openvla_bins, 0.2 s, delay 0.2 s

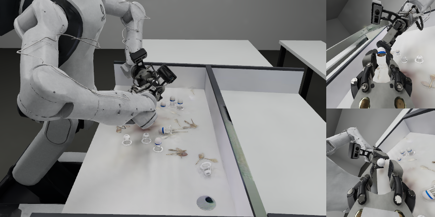R -33 -98 1118, 18 -45 87, 69 69 22, 40. L -40 -106 1157, 43 38 -82, -83 52 -20, 23. Camera 653, 0 -88 -48

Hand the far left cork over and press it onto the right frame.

128 126 131 126 125 128 84 128 128 128 128 128 128 0
